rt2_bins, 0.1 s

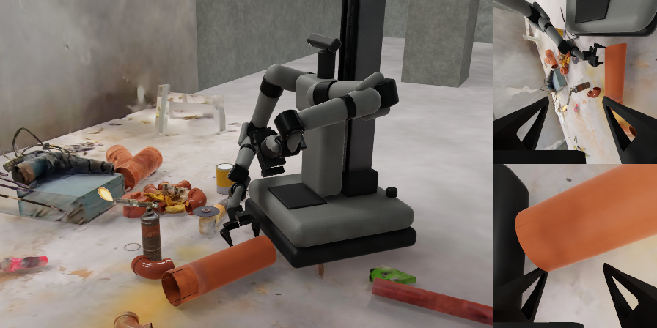R 303 61 65, -11 54 -83, 99 -1 -14, 90. L 334 264 451, 3 -79 -61, -10 61 -79, 89. Camera 891 1625 974, -33 -88 -34, -94 35 0

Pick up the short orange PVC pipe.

0 131 126 129 133 121 126 1 128 128 128 128 128 128 0
